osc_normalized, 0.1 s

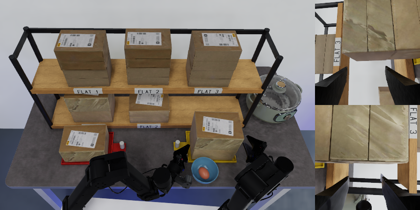R 292 -414 148, 91 40 -8, 7 2 100, 50. L 242 -150 154, 84 -54 7, 9 1 -100, 58. Camera -246 -16 1084, 61 -1 -79, 2 -100 2

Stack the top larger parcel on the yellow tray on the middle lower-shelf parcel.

[0.000, 0.000, 0.000, 0.000, 0.000, 0.000, -0.09, -0.001, 0.002, -0.001, -0.007, 0.000, 0.006, -0.29]
